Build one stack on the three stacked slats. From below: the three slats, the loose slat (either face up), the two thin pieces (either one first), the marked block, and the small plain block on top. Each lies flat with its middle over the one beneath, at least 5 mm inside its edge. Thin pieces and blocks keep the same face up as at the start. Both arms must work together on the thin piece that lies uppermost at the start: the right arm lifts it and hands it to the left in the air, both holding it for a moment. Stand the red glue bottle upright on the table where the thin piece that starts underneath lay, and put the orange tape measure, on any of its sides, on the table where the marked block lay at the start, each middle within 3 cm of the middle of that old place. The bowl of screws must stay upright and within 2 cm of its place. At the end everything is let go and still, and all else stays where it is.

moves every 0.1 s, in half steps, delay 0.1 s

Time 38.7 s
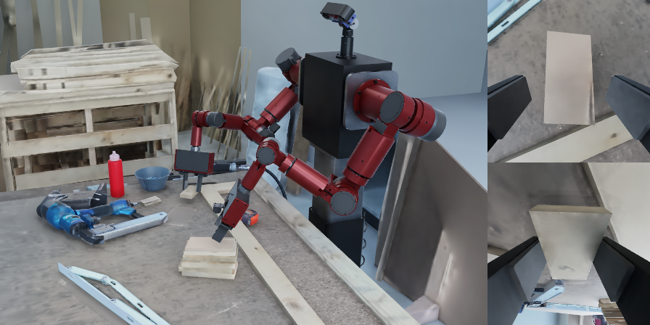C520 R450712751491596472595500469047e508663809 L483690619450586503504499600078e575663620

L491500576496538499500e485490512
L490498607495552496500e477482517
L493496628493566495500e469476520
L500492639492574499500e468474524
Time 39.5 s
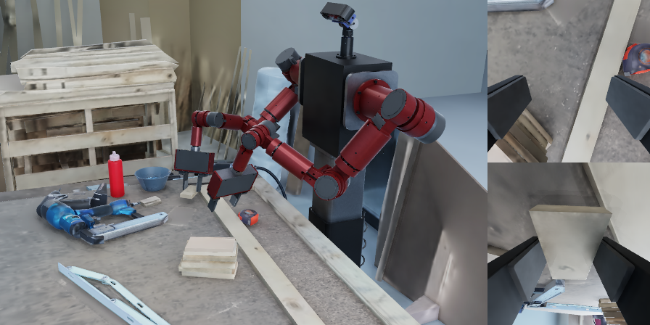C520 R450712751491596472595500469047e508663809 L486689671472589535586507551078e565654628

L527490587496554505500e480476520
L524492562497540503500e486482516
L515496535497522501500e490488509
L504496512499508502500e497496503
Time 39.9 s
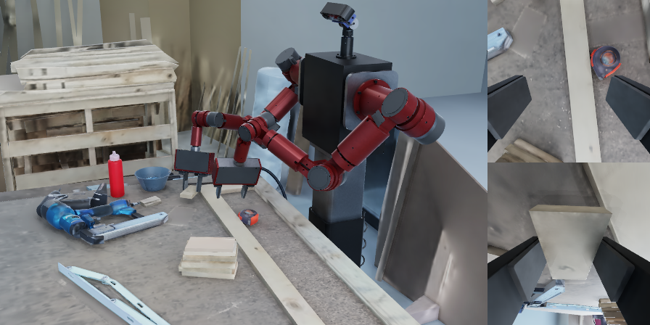C520 R450711751491596472595500469047e508663809 L491688685482590540597510522078e561650632

hold
hold
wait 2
R518494458497490501500e499494478
R565474358494468504500e503478433
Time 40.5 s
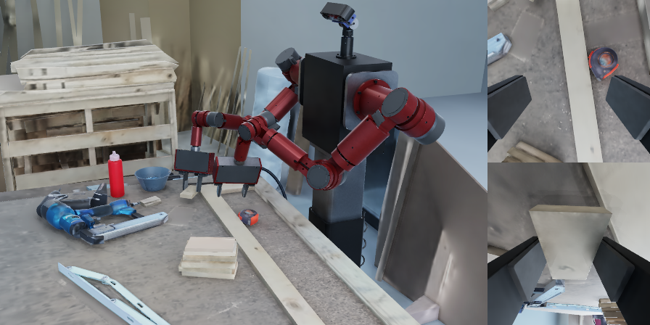C520 R452711747491595471596500471047e509661804 L491687685482590540597510521078e561650632

R624446269490444509500e511458385
R663428245489432513500e526444367
R667428285491438514500e534442380
R620448367493460512500e528460423
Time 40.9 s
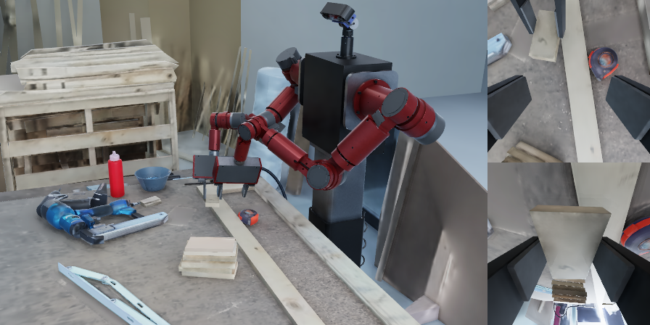C520 R485697696499592462598509517047e512654785 L491687685482590540597511521078e561650632

R548478450498486506500e513484471
R509496493
hold
hold
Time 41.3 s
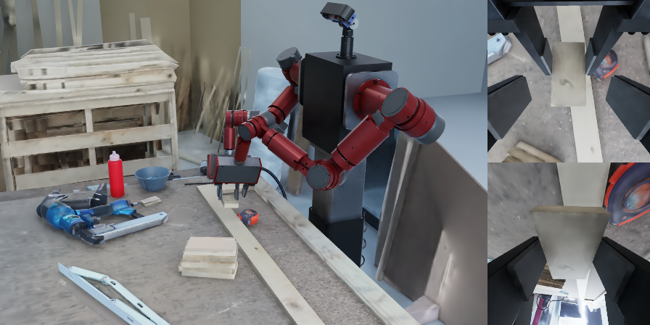C520 R489695693499592461597510521047e514650779 L491687685482590540597511521078e561650632

hold
R500494500
R501488503
R501486503
R500486504498500499500
R499486502
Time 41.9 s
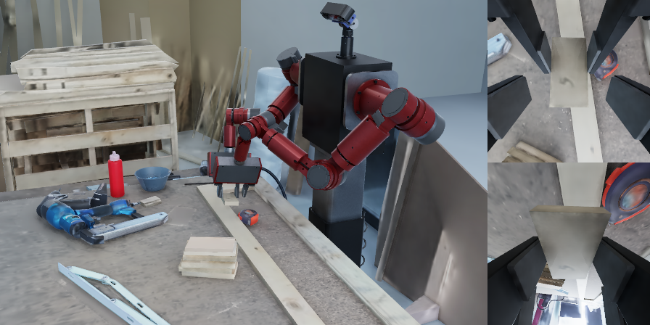C520 R489692693499592461597510521047e514650779 L491687685482590540597511521078e561650632

R499488502
R501484503
R502482501
R500486500
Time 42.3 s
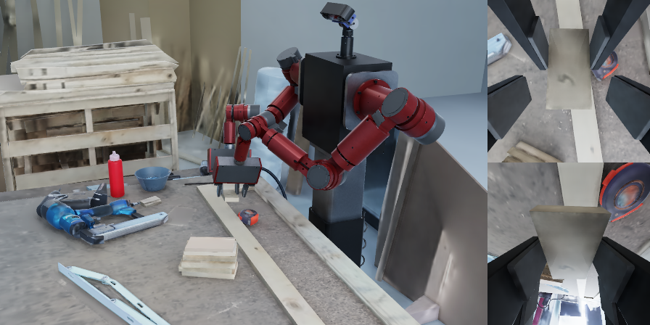C520 R489689694499592461597510521047e513650780 L491687685482590540597511521078e561650632

R500488500
R500494500
hold
hold
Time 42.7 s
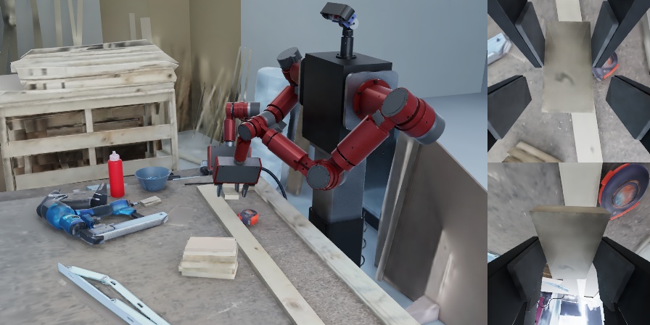C520 R489688694499592461597510521047e513649779 L491687685482590540597511521078e561650632

hold
L500500500500500500494
L500500500500500500494
L500500500500500500488
L500500500500500500488
L500500500500500500488
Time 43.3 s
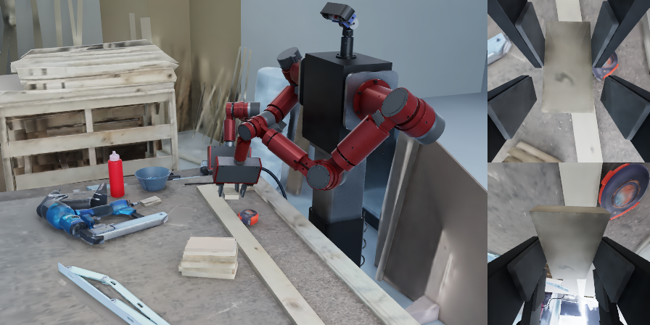C520 R489688694499592461597510521047e513649779 L491687685482590540597511521064e561650632

L500500500500500500488
L500500500500500500488
L500500500500500500488
L500500500500500500488
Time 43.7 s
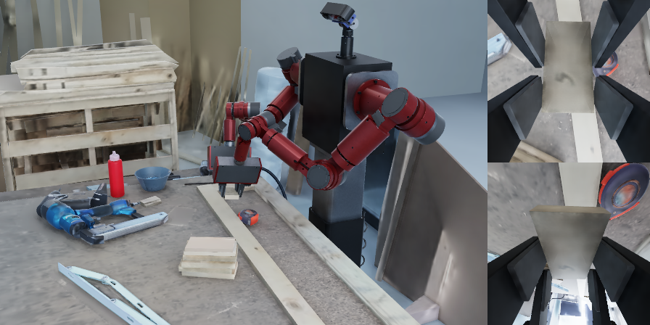C520 R489688694499592461597510521047e513649779 L491687685481590540597511521048e561650632

L500500500500500500488
L500500500500500500488
L502500501500500500494
L500500500500500500494
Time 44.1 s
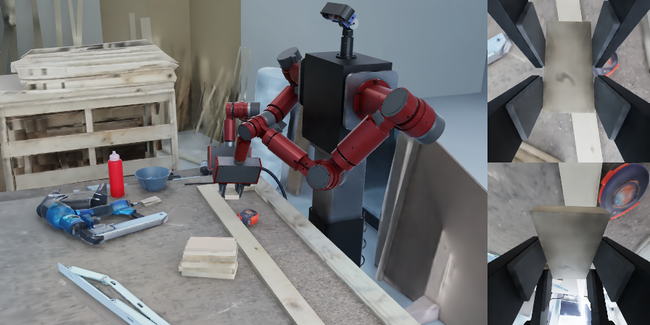C520 R489688694499592461597510521047e513649779 L491687685481590540597511521048e561650632

L499502502500500500494
L499500502500500500504
L500500500
hold
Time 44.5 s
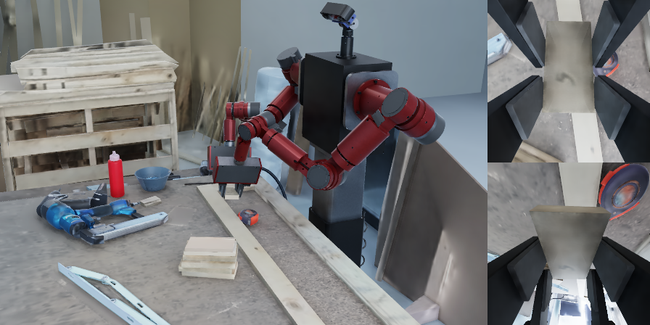C520 R489688694499592461597510521047e513649779 L491688685481590540597511521048e561650632

R500500500500500500518
R500500500500500500518
R502500501500500500506
hold
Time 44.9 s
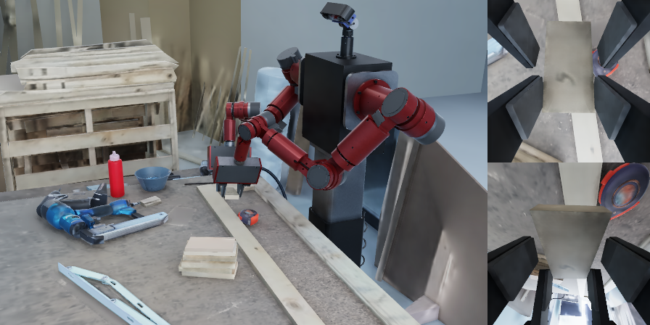C520 R489688694499592461597510520065e513649779 L491688685481590540597511521048e561650632

hold
hold
R499488504500500500514
R498478510500500500514
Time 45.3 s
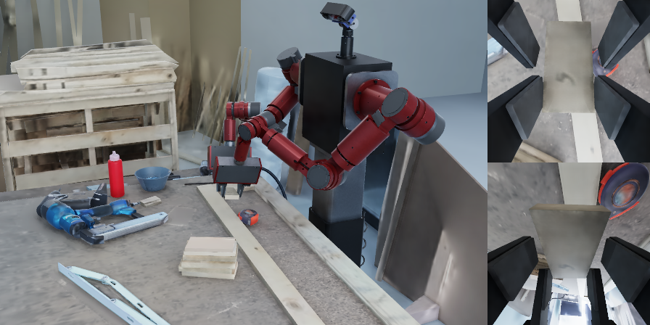C520 R489687695499592461597510521077e512649780 L491688685481590540597511521048e561650632

R498484506
R498484506
R498476510
R498484506
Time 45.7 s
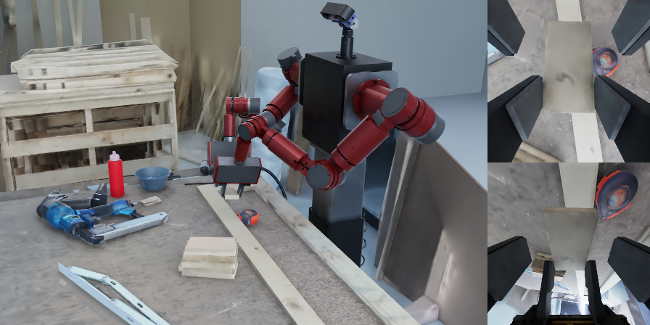C520 R489683696499592461597510521079e511648780 L491688685481590540597511521048e561650632

R498496499
hold
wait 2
L496500492501494498500e501502498
L486502469503480499500e507508494
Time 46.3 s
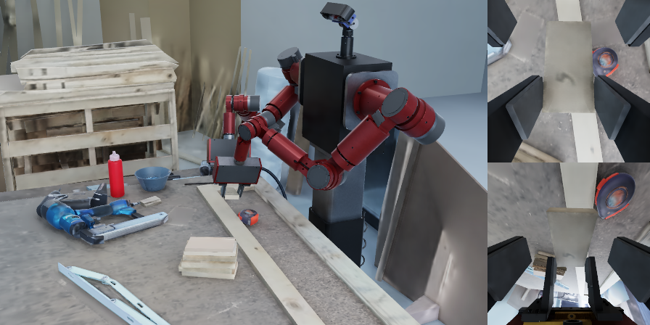C520 R489683696499592461597510521079e511648780 L490687683480590540596510526048e562651631

L474504439503460499500e515520488
L469508412505442498500e523526483
L467508388508430496500e529532479
L472512364510422497500e532534478
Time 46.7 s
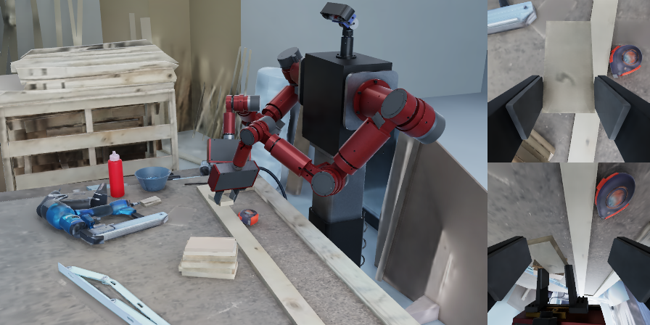C520 R489683696499592461597510520079e511648780 L484688666467589532579507562048e566656629

L481512350509418499500e538536478
L496512345509420499500e537534480
L506510351508426501500e537530482
L514508369506434502500e532526484
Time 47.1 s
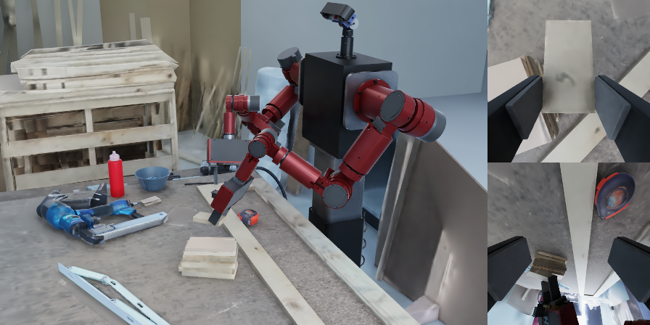C520 R489683696499592461597510520079e511648780 L482690633452587513528501596048e573662624

L518506400505450504500e526520488
L513504441503472503500e516512491
L506502479500490500500e506504496
hold
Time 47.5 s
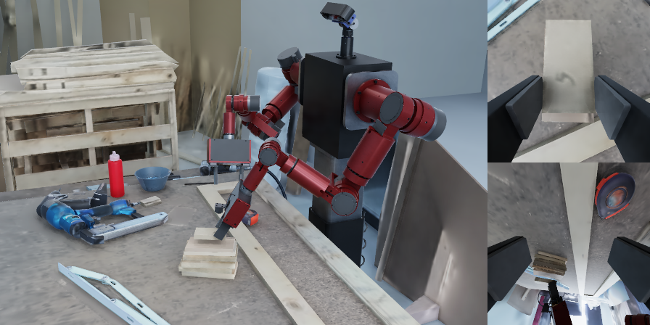C520 R489683696499592461597510520079e511648780 L484691618449586502504499600048e577665622

hold
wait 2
R479508505500508500500e495502507
R420534521499532497500e486504520
R348566553499562497500e473508539
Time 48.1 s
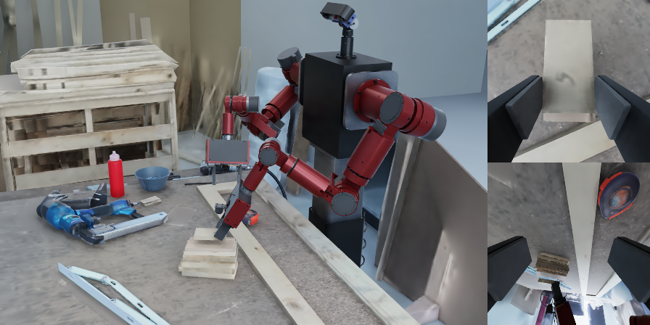C520 R476687699493591460600509502079e508649784 L484691618449586502504500600048e577665622

R299588594500582500500e465510553
R276596639499588502500e463508561
R279592672500586506500e466506564
R309578683499578508500e470504559
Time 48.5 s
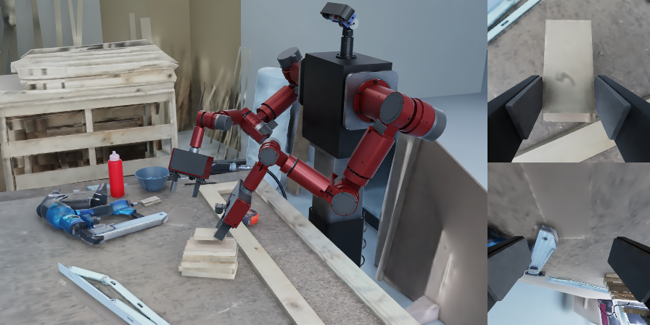C520 R435704724469590469584511447079e503650793 L484691618449586502504500600048e577665622

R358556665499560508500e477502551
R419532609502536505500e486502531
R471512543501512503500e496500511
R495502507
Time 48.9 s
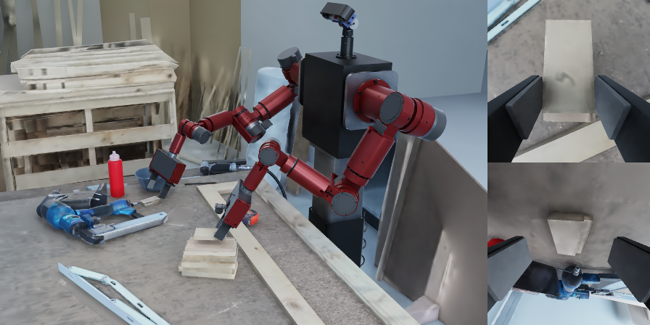C520 R415712747458588480564514425079e499650801 L484691618449586502504500600048e577665622

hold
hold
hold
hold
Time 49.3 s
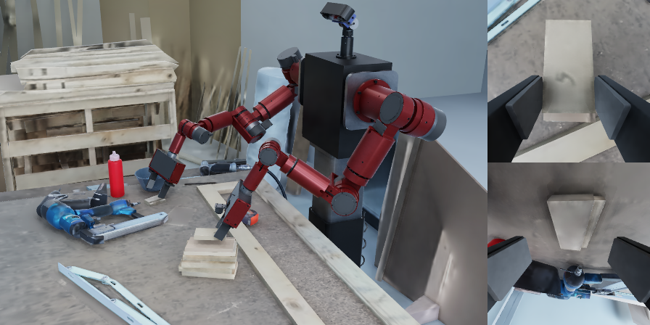C520 R415712747458588480565514425079e499651801 L484691618449586502504500600048e577665622

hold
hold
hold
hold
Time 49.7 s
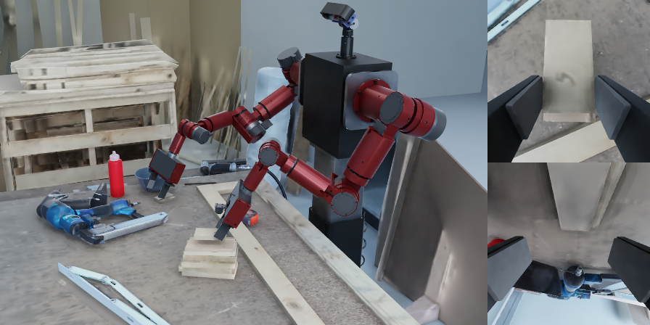C520 R415712747458588480565514425079e499651801 L484691618449586502504500600048e577665622

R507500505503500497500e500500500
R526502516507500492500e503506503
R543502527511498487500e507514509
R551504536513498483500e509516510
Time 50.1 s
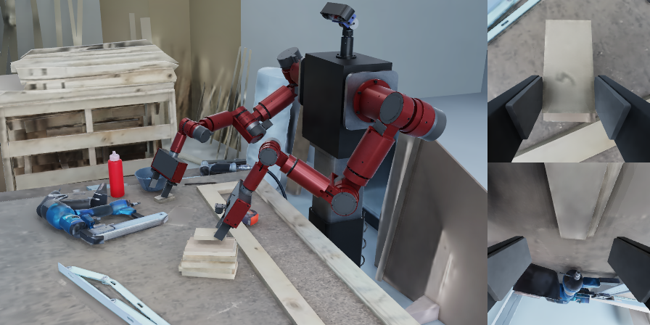C520 R422713752465593486566514426079e500652802 L484691618449586502504500600048e577665622

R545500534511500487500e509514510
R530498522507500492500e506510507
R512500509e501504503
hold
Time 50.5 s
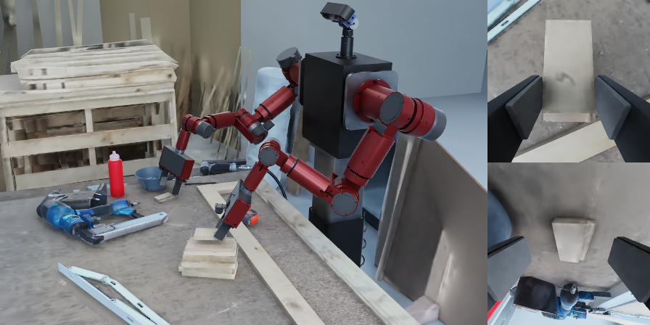C520 R427712756470595490567514427079e501654804 L484691618449586502504500600048e577665622

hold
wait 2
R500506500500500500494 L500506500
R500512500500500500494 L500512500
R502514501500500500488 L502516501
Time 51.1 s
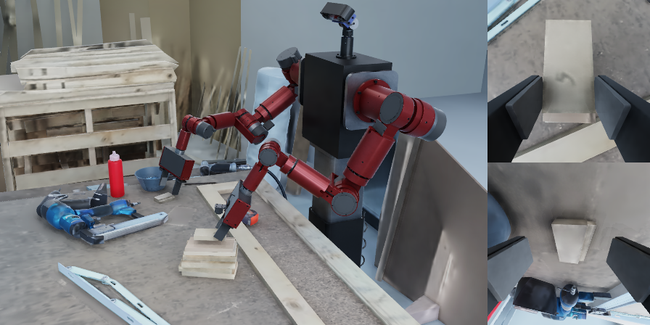C520 R427714756470595490567514427071e502655804 L484692619449586502503499600048e577666622

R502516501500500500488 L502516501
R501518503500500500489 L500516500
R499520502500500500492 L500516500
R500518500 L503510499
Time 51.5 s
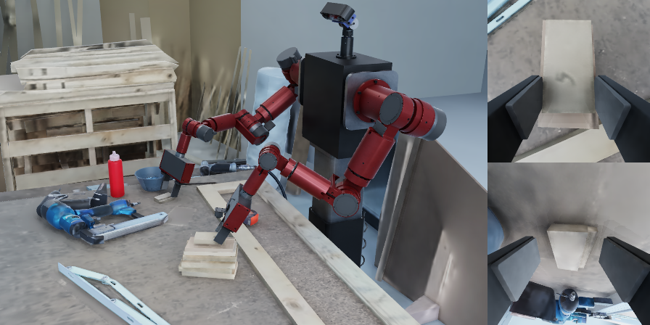C520 R427718756469595490567514427059e502655804 L484695619449586502503499600048e578666623

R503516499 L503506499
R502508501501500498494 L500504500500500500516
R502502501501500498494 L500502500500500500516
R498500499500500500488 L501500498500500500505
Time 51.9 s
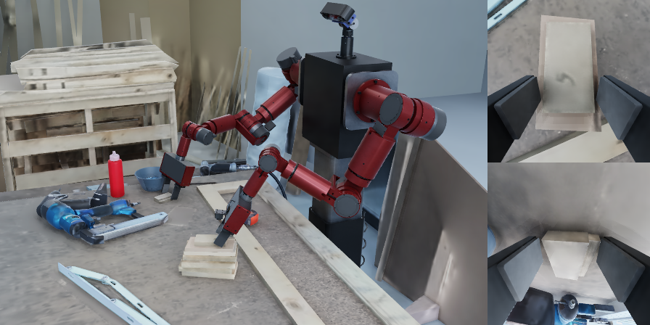C520 R427719756470595490567514427052e502656803 L484696619449586502503499600063e579667623

R500500500500500500488
R500498500500500500488
R500500500500500500494
R500500500500500500494
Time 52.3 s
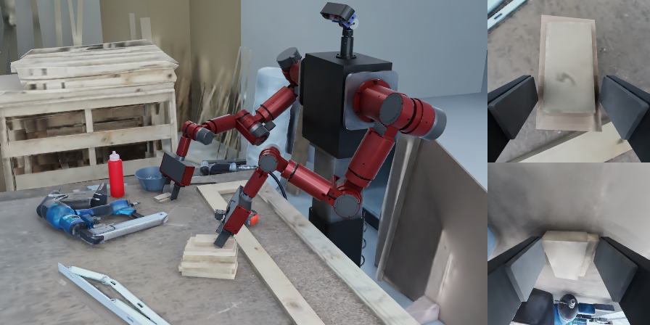C520 R427719756470595490567514427050e502655803 L484696619449586502503499600063e579667623

R500488500500500500494 L500488500
R500478500500500500504 L500478500
R498472499 L497472501500500500515
R498472499 L497472501500500500515
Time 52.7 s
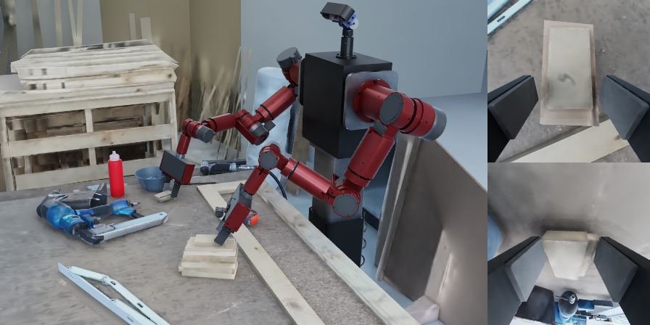C520 R427716756470595490567514427050e502655804 L484692618450586502503500600074e577666622

R498472499 L497470501
R498472499 L499470502
R498484499 L497484501
R498496499 L498496499
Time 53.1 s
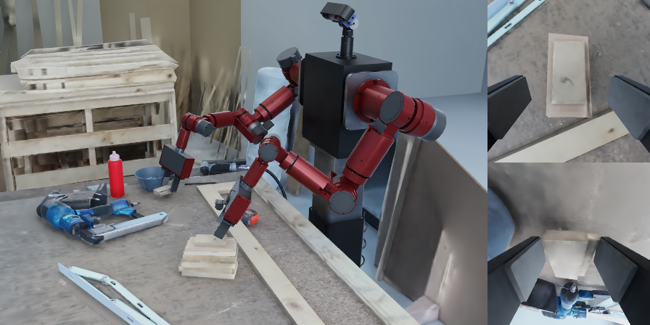C520 R427711756470595490567514427050e501654804 L484687619449586502504500600078e575664622

hold
hold
L498500512498506499500e497498501
L491498541498522499500e490492505
L483498579497540497500e479484509
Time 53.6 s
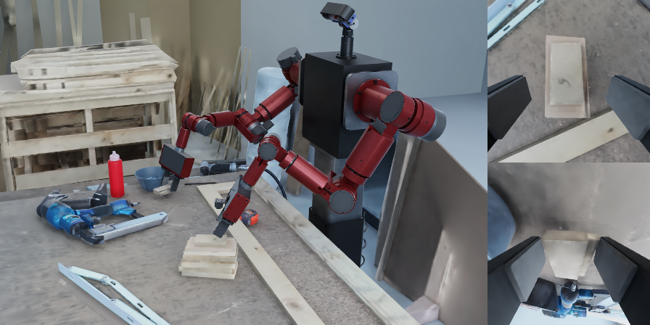C520 R427711756470595490567514427050e501654804 L483687625451587507516501599078e573662623

L482496611495556496500e471476515
L487492634492568497500e465470519
L495490645492576499500e463466520
L505488647493580502500e464462523
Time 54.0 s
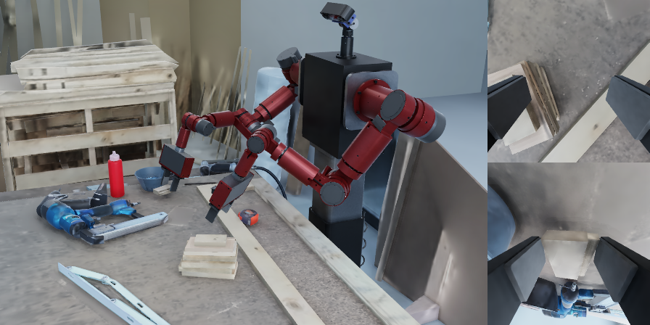C520 R427711756470595490567514427050e501654804 L481687651460588524559504581078e567657626

L517488639493578502500e464460523
L526488625493574502500e466460524
L531488607493566502500e470462523
L530490586495554502500e476468519
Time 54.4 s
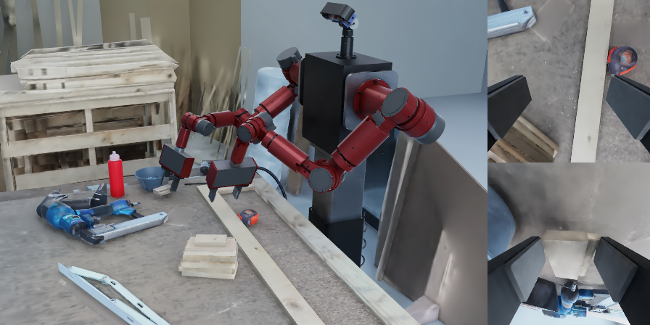C520 R427711756470595490567514427050e501654804 L487685678478590538593508535078e561650631

L523492560497540503500e484476513
L513496533497524501500e490486509
L504498512500508500500e497494503
hold
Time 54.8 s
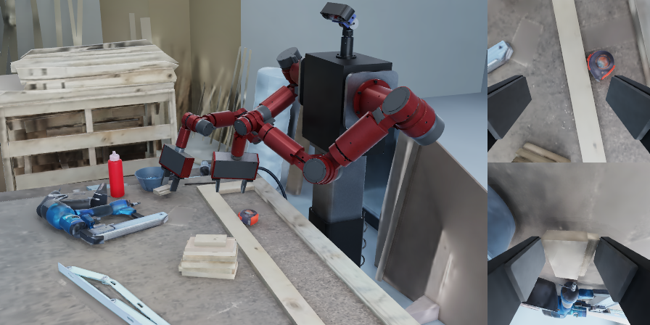C520 R427711756470595490567514427050e501654804 L490684687485590541598510516078e558646633

hold
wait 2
R519492466499488502500e505502491
R569474383500456506500e519504466
R641452298498422510500e535506440
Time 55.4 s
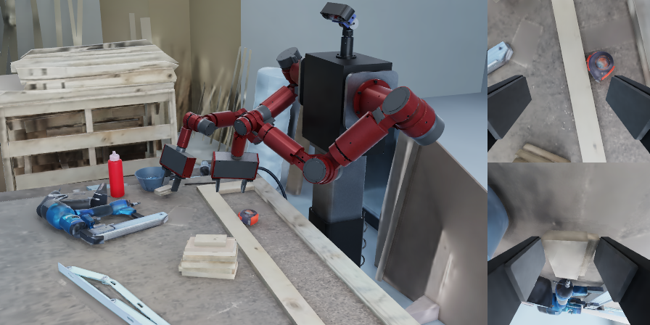C520 R438706739470594483582516445050e505654798 L490684687485590541598510516078e558645633

R708436261495400513500e549504424
R744428275493396514500e556502425
R730434329493412512500e550498435
R655456404495444509500e534498459
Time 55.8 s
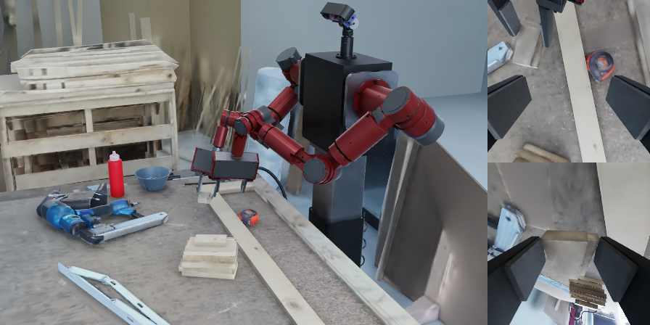C520 R480694700479591463597524504050e511655788 L490684687485590541598509516078e558645633

R562484465497478503500e514500484
R513498494
hold
hold
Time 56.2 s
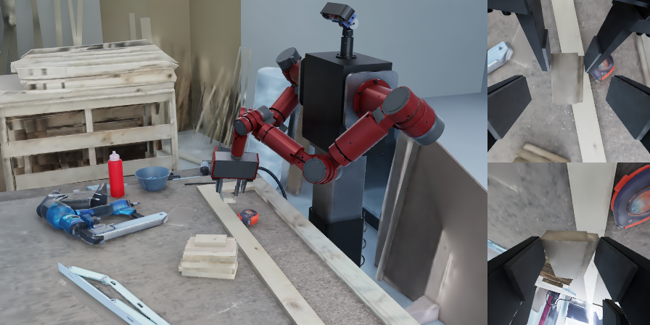C520 R488691695482590460596525513050e515655785 L490684687485590541598509516078e558645633

hold
R501490503496500499500
R504478506492502499500
R502482505
R501488503
R499484502
